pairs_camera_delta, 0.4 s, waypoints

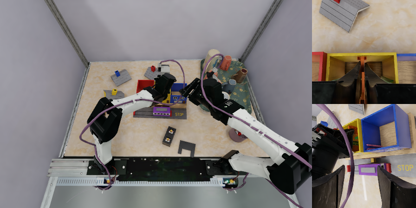R 148 -56 772, -31 -45 84, 74 45 51, 51. L 39 -110 906, 7 -52 85, 100 4 -6, 5. Camera 863, -3 -50 -87

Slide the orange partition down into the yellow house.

R: position x=+0 y=+0 z=+0 rotation rx=-0.1 ry=+0.0 rz=+0.0 grip=+1 | L: position x=-2 y=+5 z=+7 rotation rx=-0.4 ry=+0.0 rz=-0.2 grip=-5
